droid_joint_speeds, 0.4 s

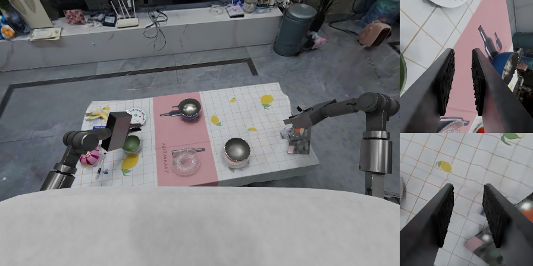R joints 124 -66 -87 -77 41 92 -35, 560 -405 165, 38 32 -87, 54 -84 -7, 27. L joints -88 -86 104 -103 -21 57 -66, 561 303 98, 59 -42 -68, 56 -39 73, 15. Torso joints 14. Base. Camera 64 -1 883, 51 0 -86, 1 -100 0

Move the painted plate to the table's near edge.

[0.00, 0.00, 0.00, 0.00, 0.00, 0.00, 0.00, 0.71, 0.07, 0.34, -0.02, 0.41, -0.05, -0.79, -0.39, 0.85, 0.000, 0.000, 0.000, 0.000]
